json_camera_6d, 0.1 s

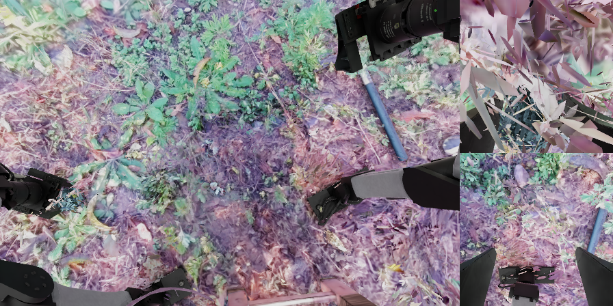R 255 -197 495, -20 -24 95, 90 -43 8, 87. L -486 131 737, -8 16 98, 31 -94 17, 64. Camera 940, -1 -17 -99
{"right": {"position": [0.255, -0.197, 0.495], "rotation": [-0.394, -0.868, -0.301, 0.898, -0.434, 0.076], "gripper": 0.087}, "left": {"position": [-0.486, 0.131, 0.737], "rotation": [-0.949, -0.314, -0.023, 0.306, -0.936, 0.173], "gripper": 0.064}}

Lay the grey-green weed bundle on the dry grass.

{"right": {"position": [0.255, -0.197, 0.495], "rotation": [-0.394, -0.868, -0.302, 0.898, -0.434, 0.076], "gripper": 0.087}, "left": {"position": [-0.486, 0.131, 0.737], "rotation": [-0.949, -0.314, -0.024, 0.306, -0.936, 0.173], "gripper": 0.030}}
